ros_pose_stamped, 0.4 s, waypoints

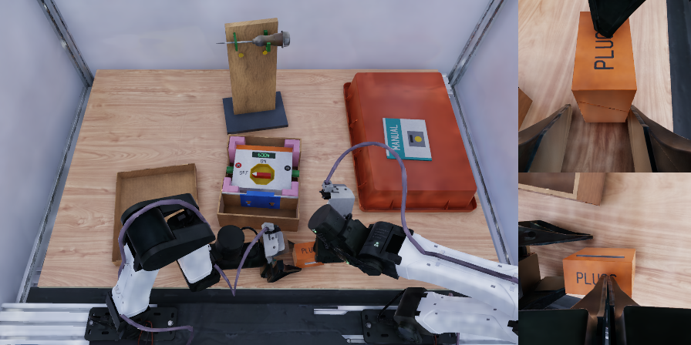R 156 -109 86, 54 26 -80, 13 -97 -22, 0. L 153 -61 18, 15 -97 -21, -99 -15 -1, 53. Camera -164 10 947, 51 2 -86, 1 -100 -1
right_pose: {position: {x: 0.1557, y: -0.1089, z: 0.0860}, orientation: {x: -0.948, y: -0.033, z: -0.289, w: 0.126}}
right_gripper: {position: 0.0000}
left_pose: {position: {x: 0.1535, y: -0.0606, z: 0.0176}, orientation: {x: 0.588, y: -0.508, z: 0.479, w: 0.409}}
left_gripper: {position: 0.0533}

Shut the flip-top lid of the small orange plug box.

right_pose: {position: {x: 0.1554, y: -0.1054, z: 0.0979}, orientation: {x: -0.957, y: -0.045, z: -0.273, w: 0.085}}
right_gripper: {position: 0.0499}
left_pose: {position: {x: 0.1454, y: -0.0201, z: 0.0357}, orientation: {x: 0.584, y: -0.511, z: 0.474, w: 0.416}}
left_gripper: {position: 0.0565}
